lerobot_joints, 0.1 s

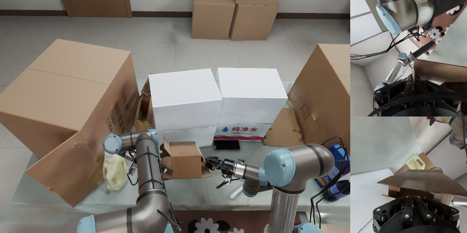R joints 102 -61 142 -249 -33 31, 343 134 235, 34 93 -10, -70 32 64, 0. L joints 103 -95 117 -51 -143 102, 248 285 292, -33 -90 -29, 63 2 -78, 3. Camera -155 259 1239, 61 0 -80, 1 -100 0
{"right_j1.pos": 102.5, "right_j2.pos": -61.4, "right_j3.pos": 141.6, "right_j4.pos": -249.3, "right_j5.pos": -33.1, "right_j6.pos": 31.1, "right_grip.pos": 0, "left_j1.pos": 103.0, "left_j2.pos": -94.7, "left_j3.pos": 116.5, "left_j4.pos": -50.9, "left_j5.pos": -142.9, "left_j6.pos": 102.0, "left_grip.pos": 3}

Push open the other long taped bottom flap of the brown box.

{"right_j1.pos": 97.0, "right_j2.pos": -64.9, "right_j3.pos": 142.4, "right_j4.pos": -244.9, "right_j5.pos": -27.7, "right_j6.pos": 28.8, "right_grip.pos": 0, "left_j1.pos": 103.0, "left_j2.pos": -94.7, "left_j3.pos": 116.5, "left_j4.pos": -50.9, "left_j5.pos": -142.8, "left_j6.pos": 102.0, "left_grip.pos": 0}
